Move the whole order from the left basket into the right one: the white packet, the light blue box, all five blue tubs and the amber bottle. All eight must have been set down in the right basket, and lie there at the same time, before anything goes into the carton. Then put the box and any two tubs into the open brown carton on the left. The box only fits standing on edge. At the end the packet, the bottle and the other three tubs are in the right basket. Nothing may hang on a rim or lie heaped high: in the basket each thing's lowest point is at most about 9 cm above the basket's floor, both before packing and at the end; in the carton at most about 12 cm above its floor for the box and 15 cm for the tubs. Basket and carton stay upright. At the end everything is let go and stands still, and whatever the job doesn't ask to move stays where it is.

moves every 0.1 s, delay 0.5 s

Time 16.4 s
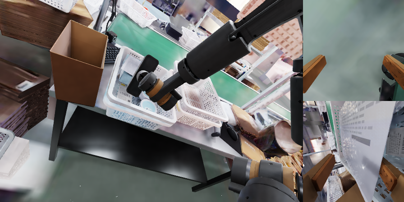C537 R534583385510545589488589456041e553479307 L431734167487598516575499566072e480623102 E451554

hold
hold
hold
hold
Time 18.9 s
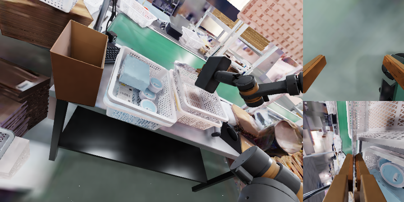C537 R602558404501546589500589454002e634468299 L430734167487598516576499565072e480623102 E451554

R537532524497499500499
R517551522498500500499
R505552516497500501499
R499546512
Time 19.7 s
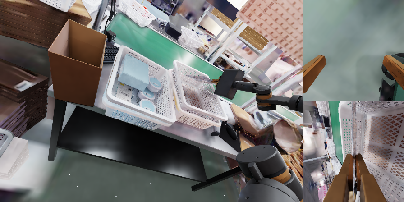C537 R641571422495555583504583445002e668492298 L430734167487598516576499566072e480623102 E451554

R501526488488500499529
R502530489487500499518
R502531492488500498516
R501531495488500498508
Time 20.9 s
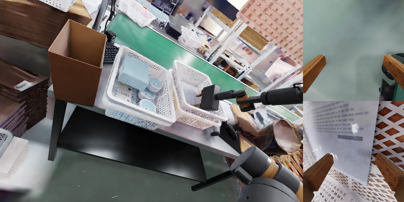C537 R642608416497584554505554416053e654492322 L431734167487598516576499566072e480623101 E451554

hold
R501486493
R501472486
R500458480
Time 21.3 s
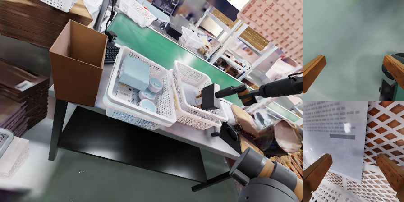C537 R643608415498589546506546412055e646488326 L431734167487598516576499566072e480623102 E451554

R499448474
R486448476502500499500
R473454477504500500500
R457472484506500501500
R445486491507500501500
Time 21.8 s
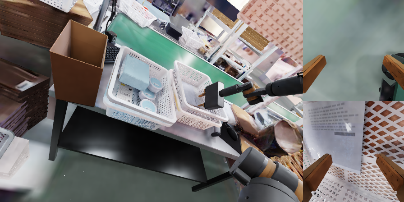C537 R643600410498589546505546412055e644483320 L431734167487598516576499566072e480623102 E451554

R439493493507500501506
R438497494507500502506
R440498494506500502500
R440499494506500501500
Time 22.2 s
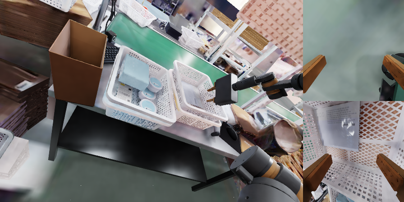C537 R635581400498587550505550414055e634470304 L431734167487598516576499565072e480623102 E451554

R439499494507499501500
R438499494506499501500
R437499494506500502506
R439499494507500501506
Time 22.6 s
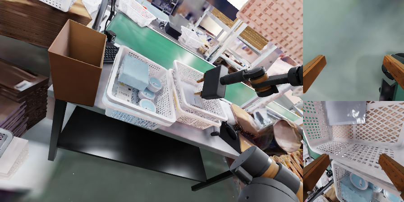C537 R608577398496581559502559419061e624465301 L431734167487598516576499566072e480623102 E451554

R440499494506500501505
R438499494506499501500
R439498495507499501500
R440499494507500501500
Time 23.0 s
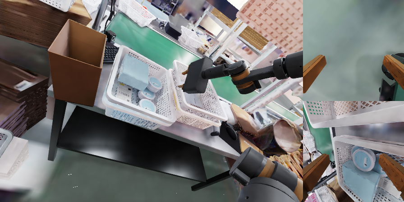C537 R582576396495574567500568426063e611463304 L431734167487598516575499566072e480623101 E451554

R452500495505500500500
R465499497504499500500
R483499498
R497500499
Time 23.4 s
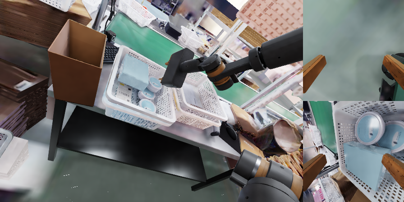C537 R556575393494566575498575433069e591464305 L431734167487598516575499566072e480623101 E451554

hold
hold
hold
R500514502501501499500
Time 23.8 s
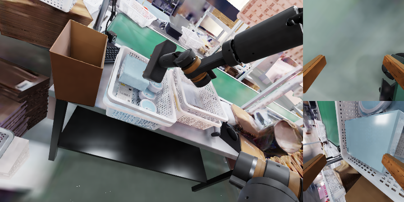C537 R538575392493561579497579439069e573467302 L431734166487598516575499566072e480623101 E451554

R499528503
R500536503502500499500
R499539503503500499500
R499538501504500499500
R499534500506500499500
R500524503507501499500
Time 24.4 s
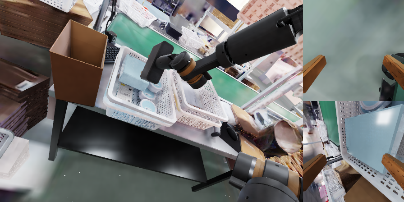C537 R537578393494559581497581441069e570470305 L431734167487598516575499566072e480623101 E451554

R500514506508501500500
R499510506509500500500
R500511505508500500500
R500512501506500500500
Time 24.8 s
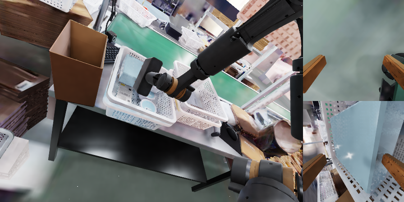C537 R537593394495554584497584446069e561481319 L431734167487598516575499566072e480623101 E451554

R500514497503500499500
R499509497
R499502499
R500499504
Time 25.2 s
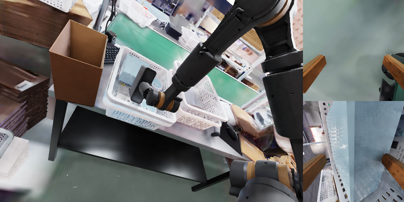C537 R537599396496542591496590458069e551492324 L431734167487598516575499566072e480623101 E451554

R500499508
R499499508
R500499508
R500500505
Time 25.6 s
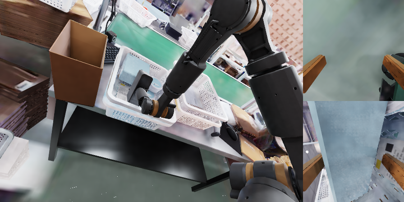C537 R537603396496538592497592461069e546498326 L431734167487598516575499566072e480623101 E451554

hold
R500493499504500500500
R500486498507500501500
R500486496506500501500
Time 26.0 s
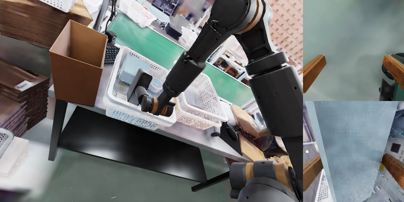C537 R536603398496538592497592461069e547499326 L431734167487598516575499566072e480623101 E451554

R501487496506500500500
R501487497507500500500
R501487497506500500500
R500493498503500500476
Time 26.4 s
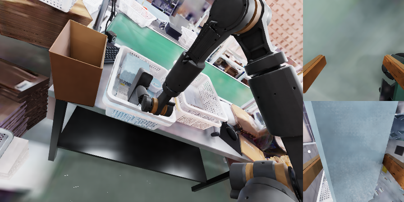C537 R537602399496535594497594465070e546499326 L431734167487598516575499566072e480623101 E451554

R499498499501500500476
R499500500500500500484
R500500500500500500485
R500499500500500500485
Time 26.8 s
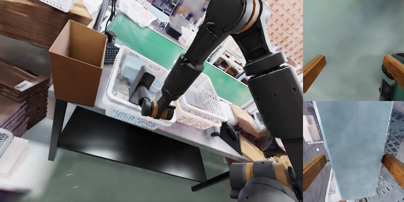C537 R537595398496525597496597475070e544500324 L431734167487598516575499566072e480623101 E451554

hold
hold
hold
hold
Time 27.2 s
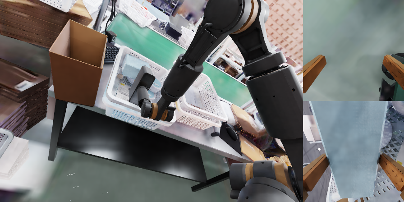C537 R537595397496524597497597476061e544498322 L431734167487598516575499566072e480623101 E451554

hold
R500485500498500500490
R500470500496500500490
R503457501495497500490
R506451500493494499490
R511442500490490499490
R515438500488486498490
R518432502489486499490
R517434501489486499490
R521435500489485499490
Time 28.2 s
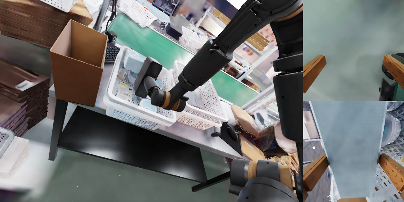C537 R537582397493532594500595468061e558484317 L431734166487598516575499566072e480623101 E451554

R527440499488484498490
R540451499487493498490
R553462499485503496490
R559475498485506494490
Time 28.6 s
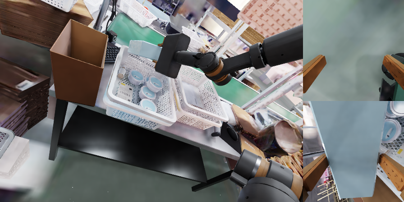C537 R543558396475551582513586451061e596463302 L431734167487598516576499565072e480623101 E451554

R563484499487508495490
R562488497487508495490
R563488497486507495490
R563489497486507495490
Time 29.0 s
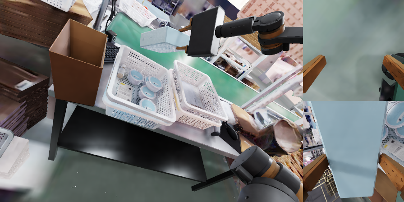C537 R557537394465569564525572436061e615459284 L431734167487598516576499565072e480623101 E451554

R562489498487507495490
R562491497486507495490
R563491498486508495490
R562490498486508495490
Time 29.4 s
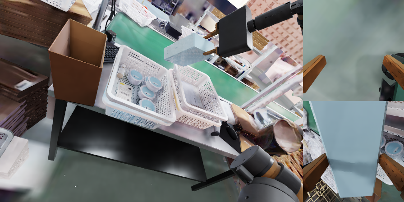C537 R583529393478584550523554419061e611459281 L431734167487598516576499565072e480623101 E451554

R562491497485507495490
R559507498485507495490
R556521501486507495490
R534542502492504497490
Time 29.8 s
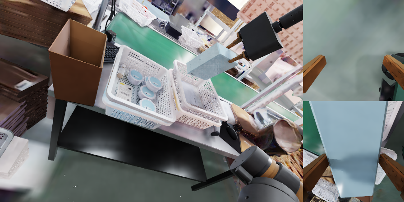C537 R610525391489594532517533407061e613461291 L431734167487598516576499565072e480623101 E451554

R515558503
R503561501
R500561501
R499558501
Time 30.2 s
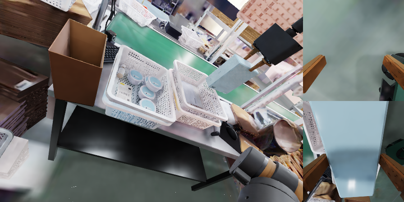C537 R637525390499599511508511401061e618466307 L431734167487598516576499565072e480623101 E451554

R499554501
R500538500
R500524499
R499518501
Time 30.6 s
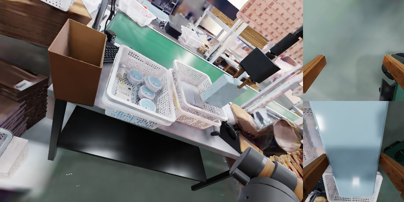C537 R644549392501600506505506400061e621469313 L431734167487598516576499566072e480623101 E451554

R499517501
R500509500500499500514
R500501499500500500512
R499499499500500501507
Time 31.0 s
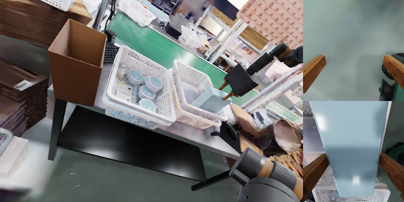C537 R644569392501600506505506400061e622472318 L431734167487598516576499565072e480623101 E451554

R500500499
hold
hold
hold
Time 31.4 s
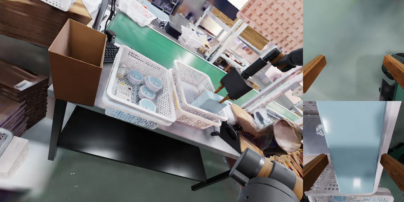C537 R644574393501600506506506400069e623473319 L431734167487598516576499565072e480623101 E451554

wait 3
R496484498
R492470496
R469481491
R446496485500499501500
R438500482
R438501482500498501500
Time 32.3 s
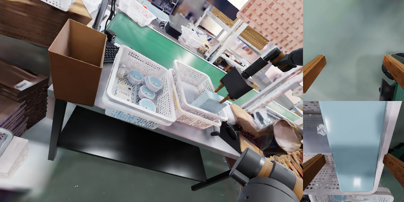C537 R644573393501600506506506400072e622472318 L431734167487598516576499565072e480623101 E451554

R438502481499498502500
R438501482
R438501482500498501500
R439501481500498501500
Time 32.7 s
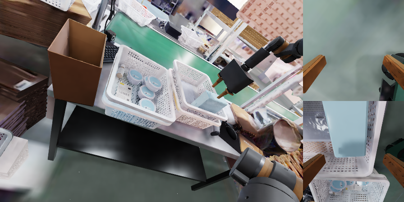C537 R628567388499600506506506400072e613468312 L431734167487598516576499566072e480623101 E451554

R439501481499498501500
R438500482
R440507483500498501500
R441513483500498502500
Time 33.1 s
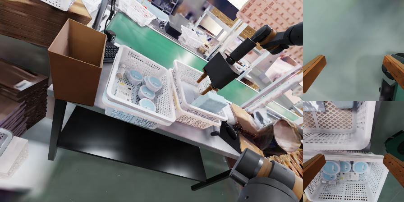C537 R600568380497600505508505400072e598464305 L431734167487598516576499566072e480623101 E451554

R459533489
R476552495
R488547496
R496535498
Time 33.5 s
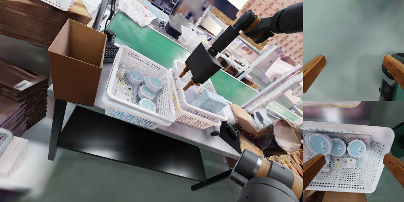C537 R573569373495600505510505401072e584464300 L431734167487598516576499566072e480623101 E451554

R500518500
R501504500
hold
hold
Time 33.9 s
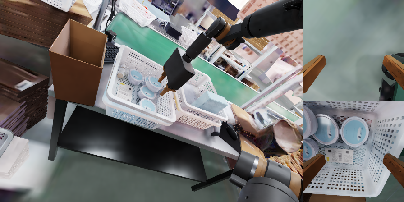C537 R557584369494600505512505401072e573468302 L431734167487598516576499566072e480623101 E451554

R493513499500497500500
R487527498500495500500
R484536498500495500500
R482541498500494499500
